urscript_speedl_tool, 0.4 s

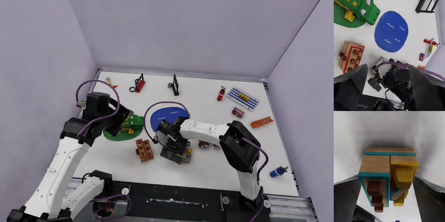R 93 857 326, -1 100 0, 33 0 94, 84. L -153 638 388, 17 72 68, 53 -65 55, 73. Camera 882, 2 83 56, 100 -3 0

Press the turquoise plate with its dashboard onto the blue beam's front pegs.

speedl(in_tool([0.000, -0.005, 0.000, 0.03, -0.01, -0.01]), a=5) # right
rq_move(135) # right
speedl(in_tool([0.000, 0.000, 0.000, 0.00, 0.00, 0.00]), a=5) # left
rq_move(48) # left
